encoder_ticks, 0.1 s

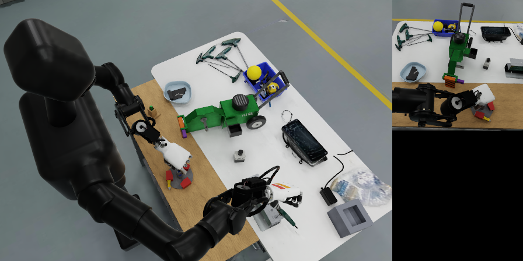R joints 62 -55 12 75 -116 20 -10, 504 -443 220, 5 -16 -99, 98 18 2, 24, tips -40 128 184, -44 175 203, -47 126 145, -65 132 133, -87 137 128. L joints -46 1 1 -85 129 -13 25, 271 -96 71, -14 -24 -96, 49 -86 15, 34, tips 36 104 196, 38 173 208, 41 119 149, 61 124 139, 84 127 136. Camera 92 -569 1270, 24 44 -86, 87 -49 0
2752,1420,2181,2904,731,2272,1930,24,-40,128,184,-44,175,203,-47,126,145,-65,132,133,-87,137,128,1530,2057,2055,1083,3511,1903,2337,34,36,104,196,38,173,208,41,119,149,61,124,139,84,127,136

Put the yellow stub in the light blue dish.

2752,1420,2181,2904,731,2272,1930,30,-40,129,184,-44,175,203,-47,126,145,-65,132,133,-87,137,128,1509,2094,2033,1017,3487,1866,2348,40,36,105,196,38,172,208,41,119,149,61,124,139,84,127,136
